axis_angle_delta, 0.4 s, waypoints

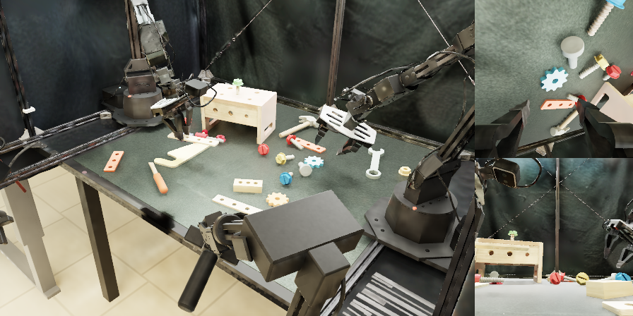R 110 -177 72, 20 56 -81, -47 78 42, 57. L -102 156 83, 5 -34 -94, 97 25 -4, 24. Camera -792 -642 604, 65 57 -50, 65 -76 -1

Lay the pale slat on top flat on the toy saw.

right position: 0.0 0.0 0.0
left position: 1.4 5.6 -4.9; rotation: 0.71 -0.62 0.34 2.9; gripper: 1.3
